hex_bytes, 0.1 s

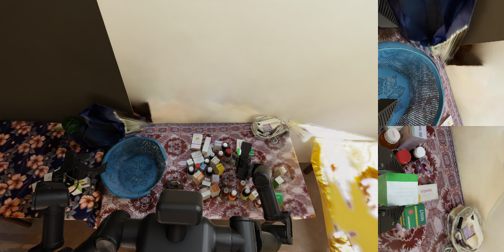R 317 1164 593, 15 72 67, 98 0 -22, 47. L -459 1057 517, 35 59 73, 90 1 -44, 108. Camera 1305, 1 82 57, 100 -1 0

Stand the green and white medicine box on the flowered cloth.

8527ED78F800800800FCD800800800800800800000
